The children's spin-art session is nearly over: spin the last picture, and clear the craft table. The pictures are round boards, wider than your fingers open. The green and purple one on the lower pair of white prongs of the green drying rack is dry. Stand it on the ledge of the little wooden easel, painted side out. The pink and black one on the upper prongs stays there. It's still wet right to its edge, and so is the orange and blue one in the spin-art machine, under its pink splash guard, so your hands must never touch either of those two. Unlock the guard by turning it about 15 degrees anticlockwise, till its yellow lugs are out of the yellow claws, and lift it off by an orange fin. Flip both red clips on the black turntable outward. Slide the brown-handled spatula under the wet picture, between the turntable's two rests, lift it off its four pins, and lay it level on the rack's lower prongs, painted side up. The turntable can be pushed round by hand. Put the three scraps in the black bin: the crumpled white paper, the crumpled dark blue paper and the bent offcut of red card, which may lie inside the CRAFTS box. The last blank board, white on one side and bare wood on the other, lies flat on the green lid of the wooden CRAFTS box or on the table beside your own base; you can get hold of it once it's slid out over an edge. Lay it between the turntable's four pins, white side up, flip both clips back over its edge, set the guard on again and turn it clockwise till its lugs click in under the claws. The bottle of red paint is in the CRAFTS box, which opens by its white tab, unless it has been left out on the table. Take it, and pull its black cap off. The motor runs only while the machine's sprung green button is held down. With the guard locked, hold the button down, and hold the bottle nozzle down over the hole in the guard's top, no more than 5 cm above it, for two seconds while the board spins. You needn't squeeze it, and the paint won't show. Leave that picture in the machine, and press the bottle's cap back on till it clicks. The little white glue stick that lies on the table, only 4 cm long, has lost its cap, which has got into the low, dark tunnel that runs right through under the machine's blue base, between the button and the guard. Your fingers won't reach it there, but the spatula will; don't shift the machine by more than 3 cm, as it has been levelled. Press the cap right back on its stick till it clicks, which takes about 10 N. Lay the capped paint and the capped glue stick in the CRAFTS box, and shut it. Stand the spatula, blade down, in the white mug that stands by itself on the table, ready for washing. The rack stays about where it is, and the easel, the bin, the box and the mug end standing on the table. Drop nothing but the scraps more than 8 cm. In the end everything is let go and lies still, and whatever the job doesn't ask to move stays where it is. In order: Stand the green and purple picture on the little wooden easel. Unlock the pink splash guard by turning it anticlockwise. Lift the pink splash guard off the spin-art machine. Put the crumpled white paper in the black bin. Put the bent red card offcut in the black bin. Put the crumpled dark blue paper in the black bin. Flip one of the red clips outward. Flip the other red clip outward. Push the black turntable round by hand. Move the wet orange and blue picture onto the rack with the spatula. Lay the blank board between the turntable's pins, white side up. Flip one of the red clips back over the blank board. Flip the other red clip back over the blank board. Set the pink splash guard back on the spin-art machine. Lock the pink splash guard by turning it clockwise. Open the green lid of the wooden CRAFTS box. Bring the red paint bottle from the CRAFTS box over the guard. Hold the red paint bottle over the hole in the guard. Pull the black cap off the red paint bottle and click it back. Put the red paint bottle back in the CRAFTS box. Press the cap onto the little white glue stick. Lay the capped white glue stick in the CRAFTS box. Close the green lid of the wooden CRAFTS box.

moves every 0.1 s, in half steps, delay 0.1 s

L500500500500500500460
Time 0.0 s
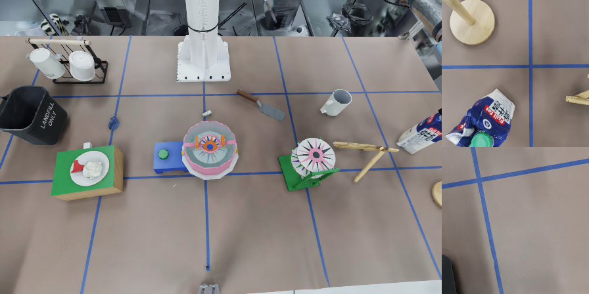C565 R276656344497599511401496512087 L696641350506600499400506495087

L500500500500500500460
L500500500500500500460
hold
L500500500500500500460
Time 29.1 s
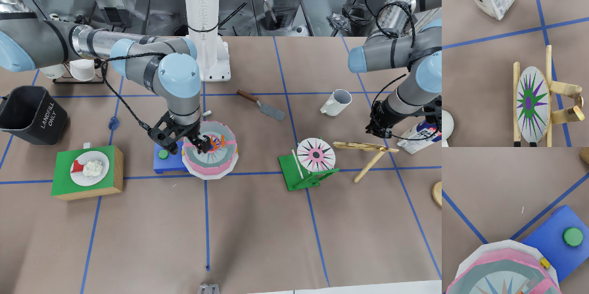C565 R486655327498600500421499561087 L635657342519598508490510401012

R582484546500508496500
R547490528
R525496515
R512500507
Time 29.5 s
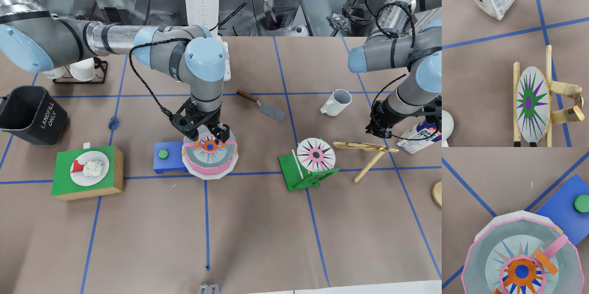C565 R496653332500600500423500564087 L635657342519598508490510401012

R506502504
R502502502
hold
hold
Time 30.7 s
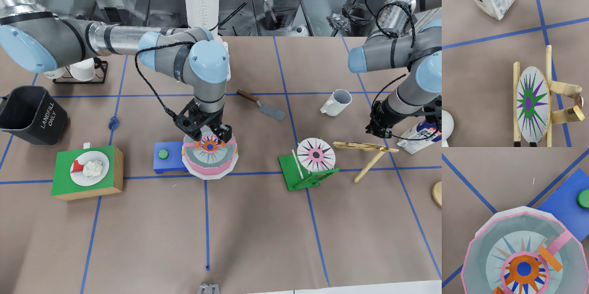C565 R497656333500600500423500564087 L635657342519598508490510401012

R498548502500498500500
R498548502
R498548500
R498550500
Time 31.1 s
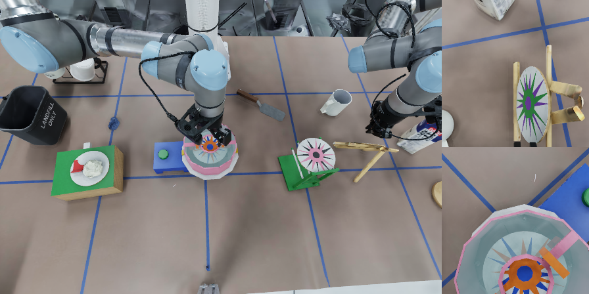C565 R497662333500600500423500563087 L635657342519598508490510401012

R496540500
R496542500
R496542500
R496544500
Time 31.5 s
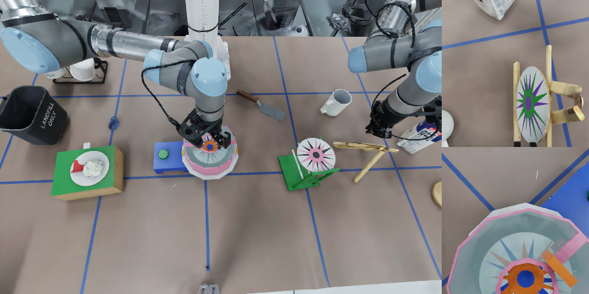C565 R497667333500600500422500563087 L635657342519598508490510401012

R496534500500492500500
R496524500500484500500
R496516500500476500500
R498510500500472500500
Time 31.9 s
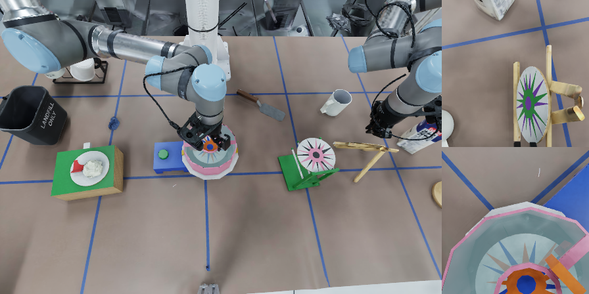C565 R497671333500600500421500561087 L635657342519598508490510401012

R498506500500468500500
R498504500500468500500
R496502500500468500500
R496502500500468500500
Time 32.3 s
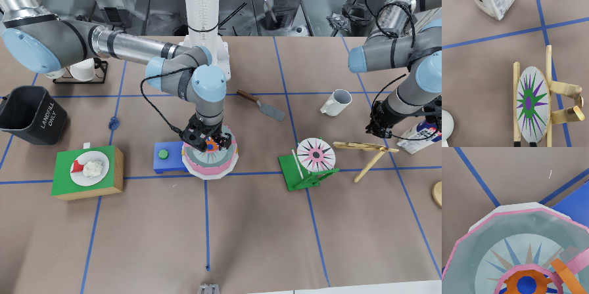C565 R497671333500600500414500551087 L635657342519598508490510401012

R496502500500466500500
R496502500500466500500
R498502500500466500500
R498502500500466500500
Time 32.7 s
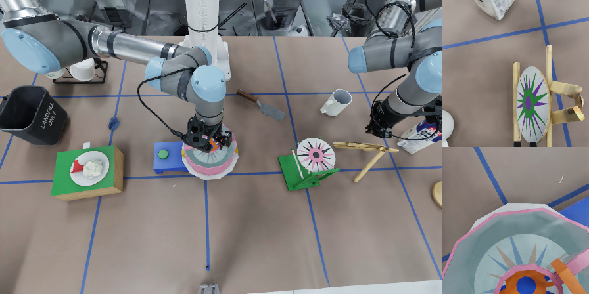C565 R497671333500600500408500538087 L635657342519598508490510401012

R498500500500474500500
R498500500500482500500
R496502500500504500500
R494502498500524500500
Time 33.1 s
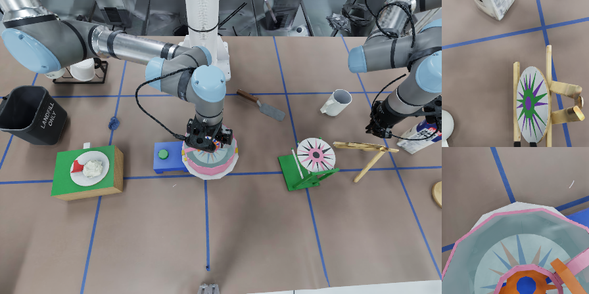C565 R497671333500600500404500527087 L635657342519598508490510401012

R486500495500528500500
R478500493500524500500
R472498491500516500500
R469498486500510500500
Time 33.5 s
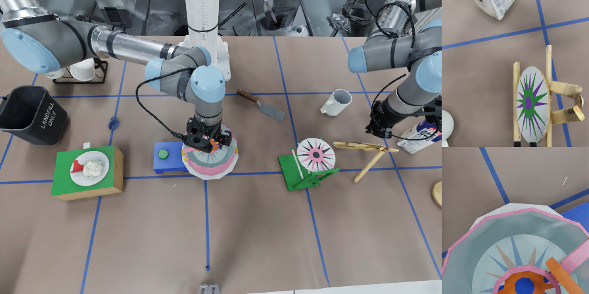C565 R496672333500600500407500536087 L635657342519598508490510401012

R469498486500506500500
R471498489
R475496489500490500500
R476494491500476500500
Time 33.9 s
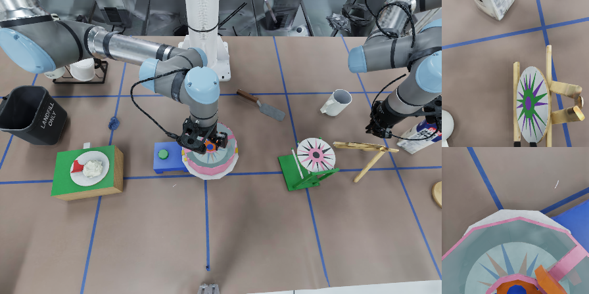C565 R493672332500600500408500539087 L635657342519598508490510401012

R480494491500472500500
R480492491500462500500
R482490493500456500500
R482490493500450500500
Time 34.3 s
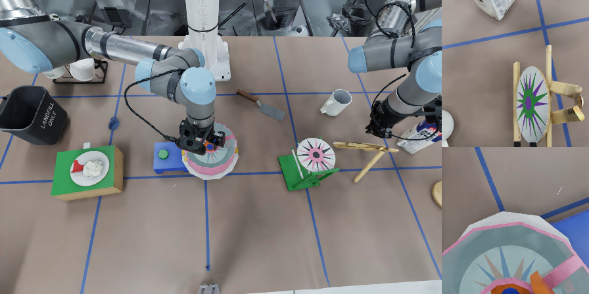C565 R491671331500600500404500529087 L635657342519598508490510401012

R482488493500444500500
R482488493500442502500
R482488493500440502500
R482488493500440502500
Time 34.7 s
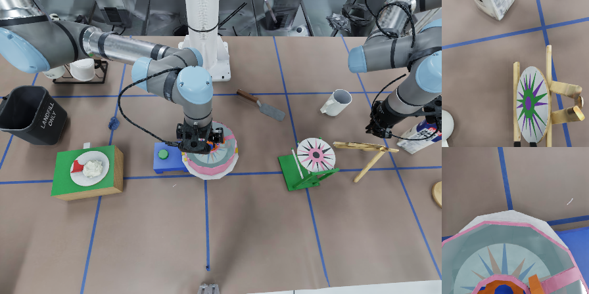C565 R489670330500600500400500503087 L635657342519598508490510401012

R482488493500440500500
R482488491500440500500
R482488491500440500500
R486492493500454500500
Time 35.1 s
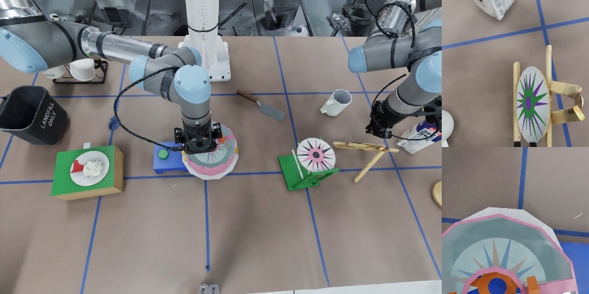C565 R488669330500600500402500481087 L635657342519598508490510401012

R488494495500468500500
R492496496500482500500
R494498498500492500500
R494498498
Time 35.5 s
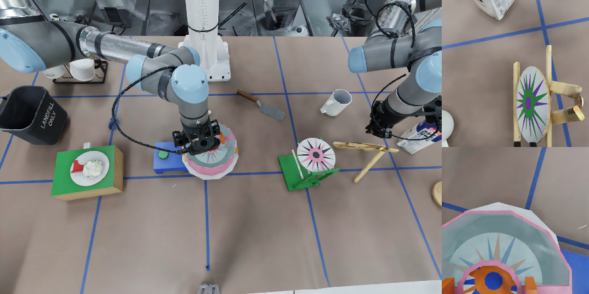C565 R487668330500600500406500466087 L635657342519598508490510401012

R494498498
R496498498
R496498498
hold
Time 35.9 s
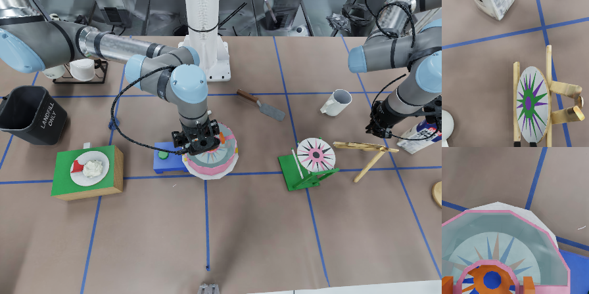C565 R486668329500600500406500465087 L635657342519598508490510401012

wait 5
R502502498
hold
hold
R502500498500498500460
R502498498500498500460
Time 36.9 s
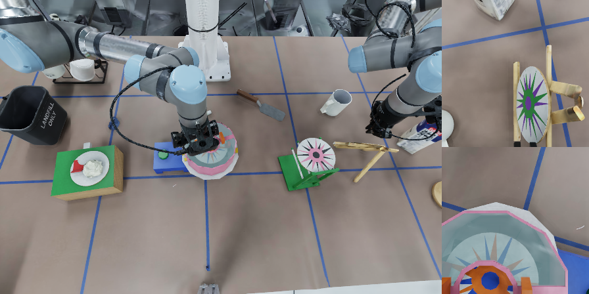C565 R486668329500600500406500466087 L635657342519598508490510401012

R502498500500498500460
hold
R500498500500500500460
R500500500500500500460
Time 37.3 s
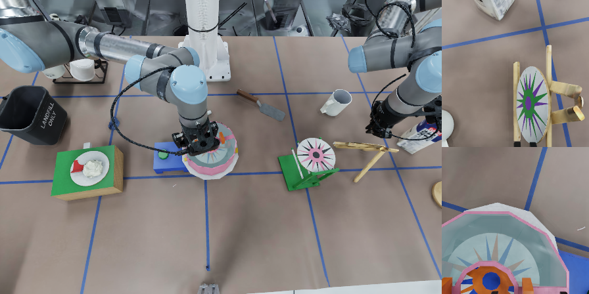C565 R486668329500600500406500465057 L635657342519598508490510401012

R498500500500500500460
R498500500500500500460
R498500500500500500460
R498500500500500500465
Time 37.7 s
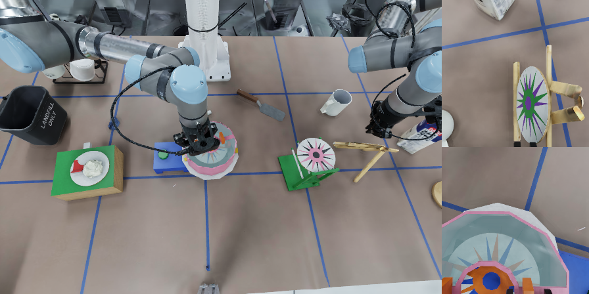C565 R486668329500600500406500465019 L635657342519598508490510401012

R498500500500500500481
R498500500500500500489
R498500500500500500489
R498500500500500500489
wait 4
R500490500
R500480500
R500468500
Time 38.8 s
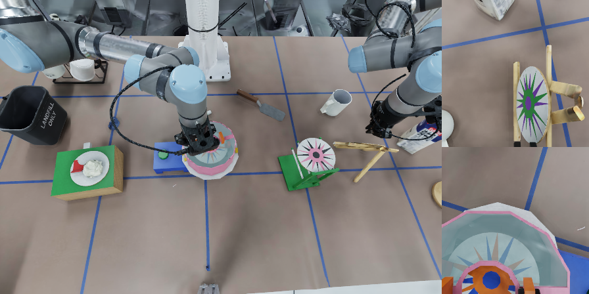C565 R486667329500600500406500465011 L635657342519598508490510401012

R502458498
R504452498
R506448500
R506446500
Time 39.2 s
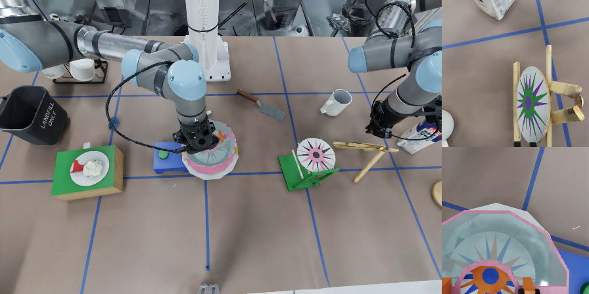C565 R485663329499600500406500465011 L635657342519598508490510401012

R506450500
R506450500
R506450500
R506448502
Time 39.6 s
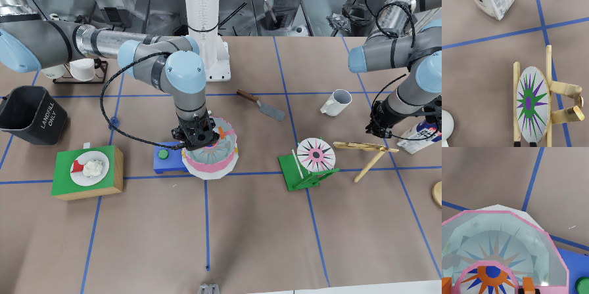C565 R485658329500600500406500465011 L635657342519598508490510401012

R506448502
R506446502
R506446500
R506446500
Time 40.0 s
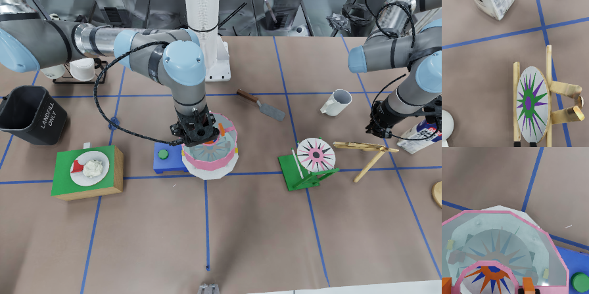C565 R485652329500600500406500465011 L635657342519598508490510401012

R506452500
R508464500
R508476502
R506484502
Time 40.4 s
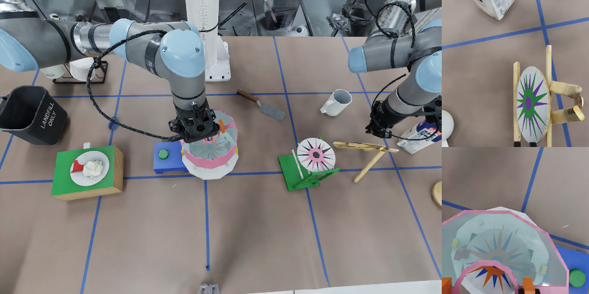C565 R485647329500600500406500465011 L635657342519598508490510401012

R506490502
R506492500
R506494500
R506496500
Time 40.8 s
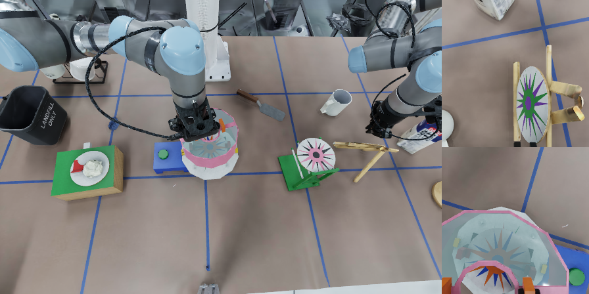C565 R486645329500600500406500465011 L635657342519598508490510401012

R504498500
hold
hold
hold
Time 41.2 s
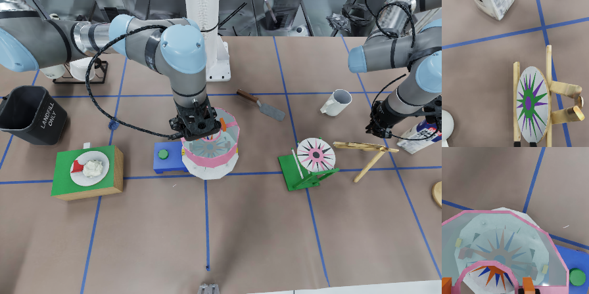C565 R486645329500600500406500465011 L635657342519598508490510401012

hold
R459504438502524502490
R372502326504566506490
R372500328504564506490
R338494296504578506490
R375494352504556504490
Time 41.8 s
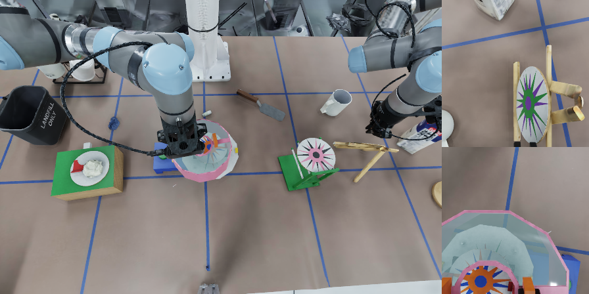C565 R477645315498600501402499481011 L635657342519598508490510401012

R411494400502540502490
R447498443502522502490
R471500473500512500490
R485502487500506500490
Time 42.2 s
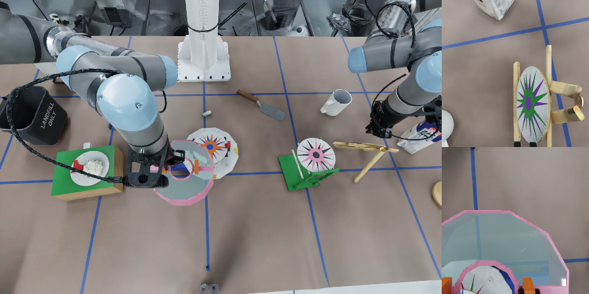C565 R465644301498600502400498500011 L635657342519598508490510401012

R490502494
R494502498
R496502500
hold
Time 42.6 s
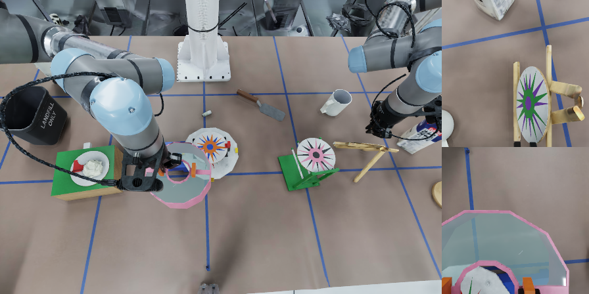C565 R464644300498600502400498503011 L635657342519598508490510401012

hold
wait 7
R497514488500506500490
R482550455500522500490
R458598416500544500490
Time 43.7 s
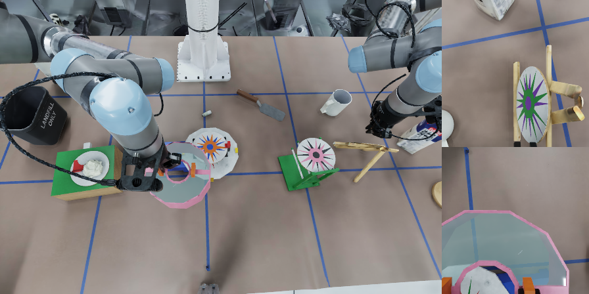C565 R463645299498600502400498503011 L635657342519598508490510401012

R428646380500566500490
R399672361500580500490
R411640388500566500490
R405634399500562500490
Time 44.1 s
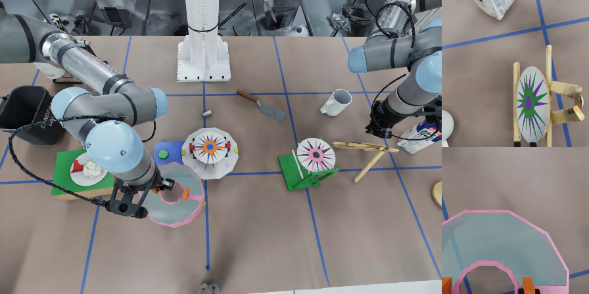C565 R457660288498600503403497525011 L635657342519598508490510401012

R419604426500548500490
R440572447500534500490
R460544466500522500490
R477522481500512500490
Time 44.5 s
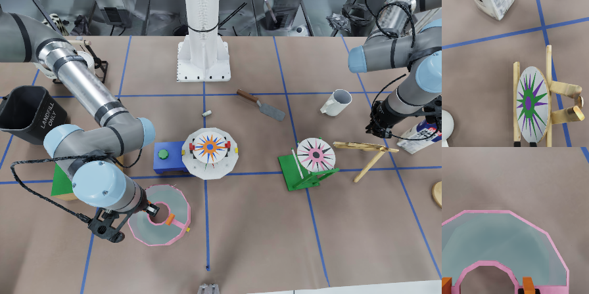C565 R447675278498600504411497546011 L635657342519598508490510401012

R487508487500508500490
R492502492
R496498494
R498496496
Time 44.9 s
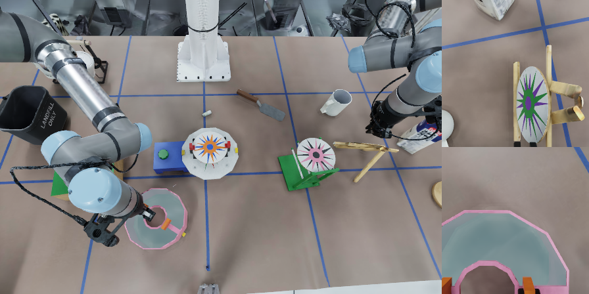C565 R445676276498600504413497549011 L635657342519598508490510401012

hold
hold
hold
hold
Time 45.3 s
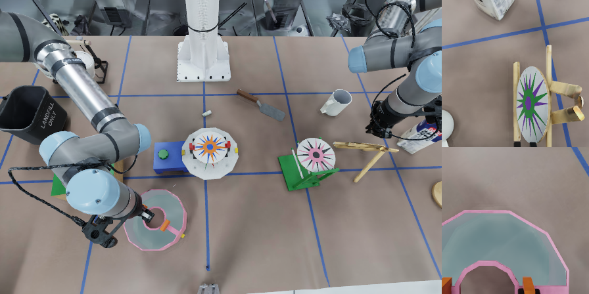C565 R445676276499600504413497550011 L635657342519598508490510401012

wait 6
R500516502
R502538502
R502548502
R502544502
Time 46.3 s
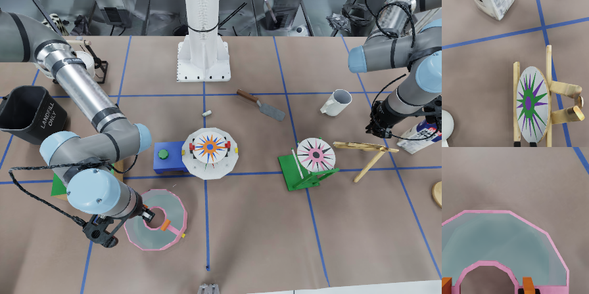C565 R445677276499600504413497549011 L635657342519598508490510401012

R502530500
R502518500
R502510500
R502506500
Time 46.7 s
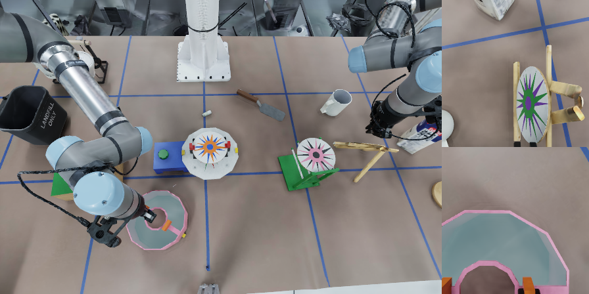C565 R445681276498600504413497549011 L635657342519598508490510401012

hold
hold
hold
R500500500500500498535
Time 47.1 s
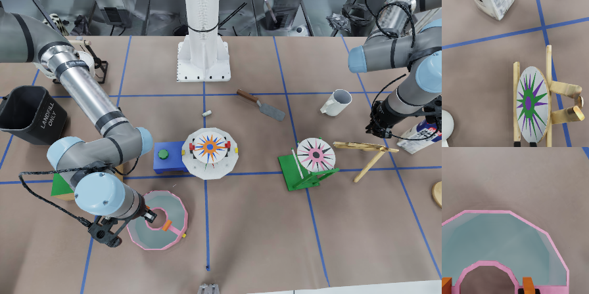C565 R445682276499600504413497549011 L635657342519598508490510401012

R500498500500500498535
R500498500502500500535
R498500500502500500535
R496500500502500500532
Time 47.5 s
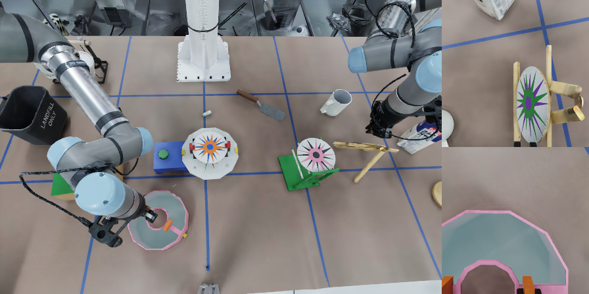C565 R446682276499600504413497549022 L635657342519598508490510401012

R496500500500500500515
hold
hold
hold
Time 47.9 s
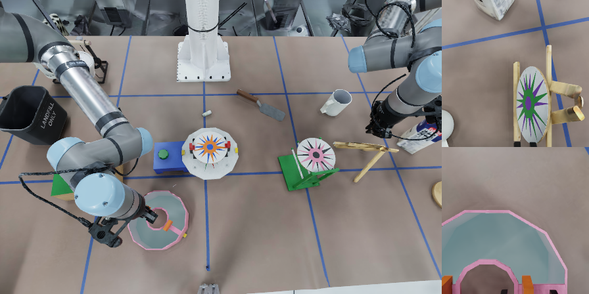C565 R445682276499600504413497549046 L635657342519598508490510401012

hold
hold
hold
hold
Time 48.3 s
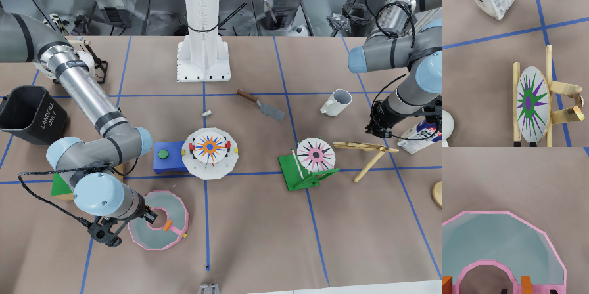C565 R445682276499600504413497549046 L635657342519598508490510401012

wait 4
R502478500
R502440500
R502420500
R498428500
R498450500
R498470500
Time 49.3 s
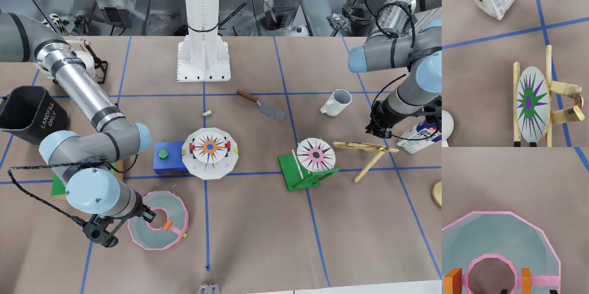C565 R445674276499600504413497549046 L635657342519598508490510401012

R498486500
R498492500
R498496500
hold
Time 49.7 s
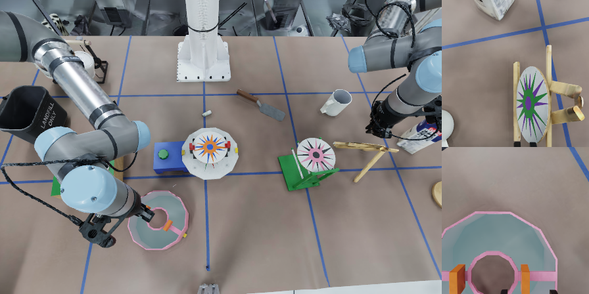C565 R445672276499600504413497549046 L635657342519598508490510401012

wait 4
R490502506502502502500
R463502522502512504500
R422500546506524506500
R378494576508538508500
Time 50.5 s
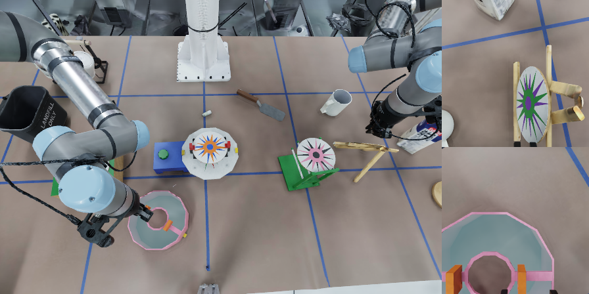C565 R444672277498600504414496551046 L635657342519598508490510401012

R339486606509550512500
R311476633509558514500
R300466655509562516500
R306460661509560516500
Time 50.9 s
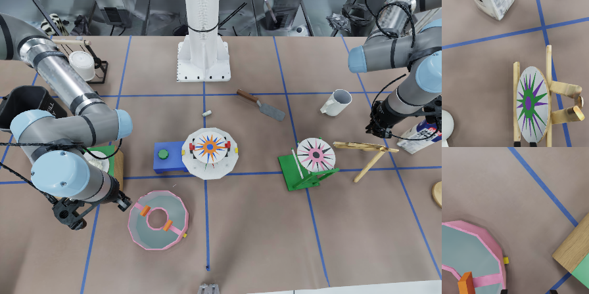C565 R426670288495600509425491565046 L635657342519598508490510401012

R330458652507554514500
R370464624505542512500
R414474586504528508500
R449484552504516504500
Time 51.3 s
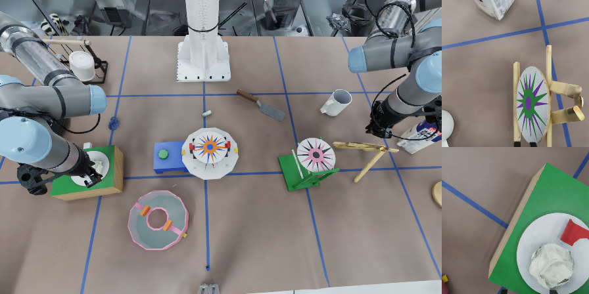C565 R404665307491599514444484581046 L635657342519598508490510401012

R475490527502508502500
R489496514
R496498506
hold
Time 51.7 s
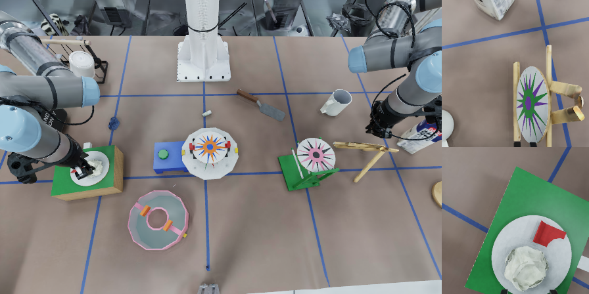C565 R401664310491598515447483583046 L635657342519598508490510401012

hold
hold
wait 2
R498512500500500500540
R494524500500500500540
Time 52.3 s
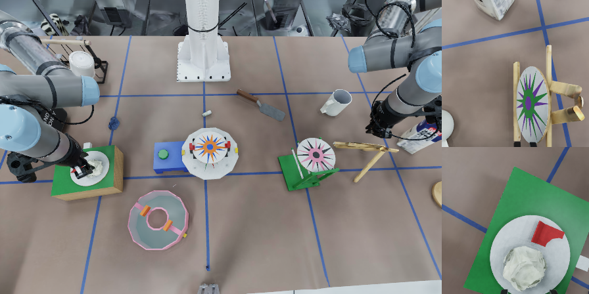C565 R400664311491598515447483583046 L635657342519598508490510401012

R492534500500500500540
R490544502500500500540
R488548503500500500535
R488546503500500500519
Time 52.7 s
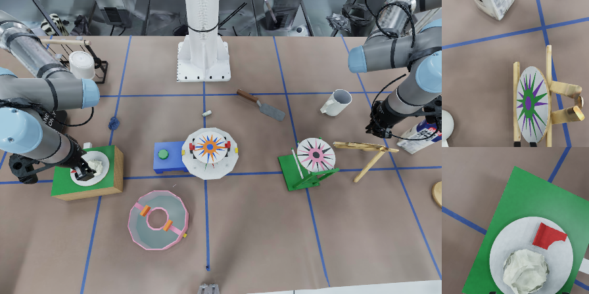C565 R400667311491599515447483583076 L635657342519598508490510401012

R488548503
R488548503
R490546504
R490546504
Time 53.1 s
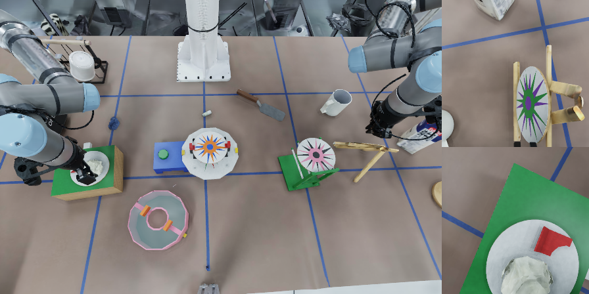C565 R398673311491599515447483583087 L635657342519598508490510401012

R490542504
R492540504
R492536504
R494528502
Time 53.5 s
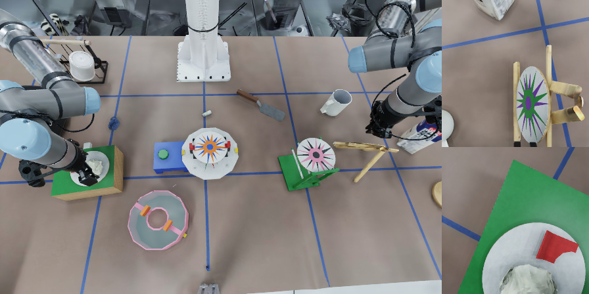C565 R397678311491599515447483583087 L635657342519598508490510401012

R496520502
R498514502
R498508502500500502460
R500506502500500502460
